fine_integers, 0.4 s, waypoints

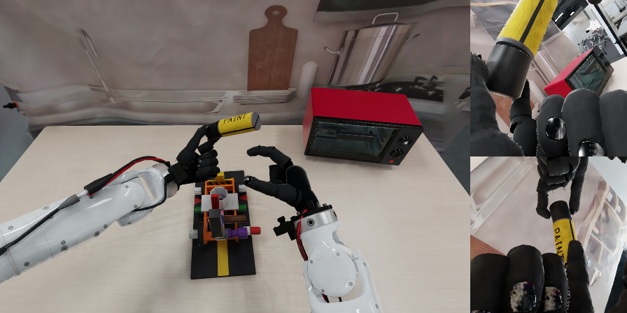R 430 -39 299, 11 96 27, -99 13 -8, 50, tips -22 -121 197, -13 -192 195, -4 -127 90, 6 -125 86, 10 -127 69. L 541 40 305, 38 -49 78, 43 -65 -62, 34, tips -29 135 191, -24 176 184, -11 134 94, -1 132 79, 10 126 67. Camera 93 -15 699, 68 1 -73, 0 -100 -2
42978,-3856,29901,-9679,9985,11674,4972,-2155,-12132,19738,-1261,-19154,19537,-372,-12695,9030,638,-12517,8567,1023,-12677,6927,54064,4016,30461,-3165,8323,-24221,3382,-2888,13506,19094,-2412,17572,18400,-1100,13384,9435,-142,13178,7944,981,12579,6708

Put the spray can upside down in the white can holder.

47465,-5548,30532,-8107,9067,11588,5247,-2084,-12191,19728,-1192,-19078,19514,-384,-12698,9019,636,-12517,8565,1033,-12672,6938,54057,4016,30439,-3173,8335,-24216,0,-2908,13525,19089,-2420,17583,18405,-1094,13383,9443,-145,13180,7939,984,12577,6712
